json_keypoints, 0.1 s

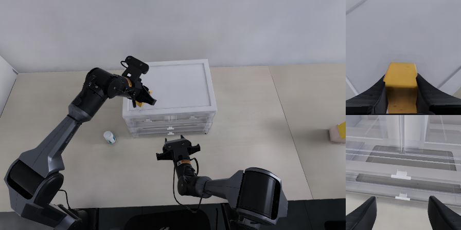R 269 -64 124, 86 17 -48, 18 -98 -2, 56. L 390 38 296, 43 -30 -85, -61 -79 -3, 24. Camera -4 -49 888, 45 -2 -89, -4 -100 0
{"right": {"points": [165.5, -84.5, 181.0, 262.3, -26.8, 124.6, 275.9, -102.0, 122.9]}, "left": {"points": [338.2, 74.4, 398.0, 376.5, 21.0, 295.2, 403.4, 55.9, 296.5]}}

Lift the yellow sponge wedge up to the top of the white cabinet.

{"right": {"points": [162.3, -66.1, 171.8, 264.0, -15.4, 117.6, 274.3, -90.8, 119.8]}, "left": {"points": [355.1, 79.2, 396.8, 396.8, 29.9, 293.7, 418.0, 63.9, 293.8]}}
